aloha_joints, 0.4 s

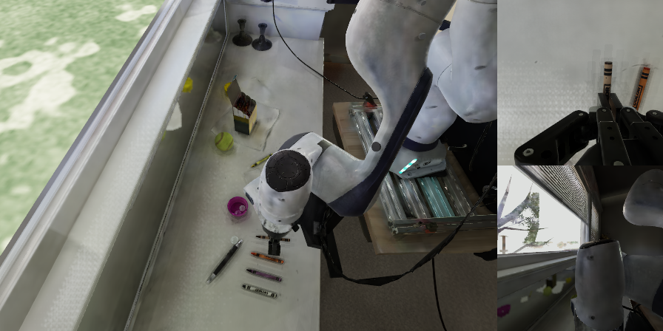R joints -2 20 30 -134 -19 151 54, 441 263 40, -1 2 -100, 18 98 2, 7. Camera 517 452 721, -3 -52 -85, -100 6 0
[-0.033, 0.357, 0.527, -2.341, -0.332, 2.630, 0.951, 0.08]

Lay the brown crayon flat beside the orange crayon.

[0.054, 0.400, 0.446, -2.315, -0.380, 2.652, 1.158, 0.00]
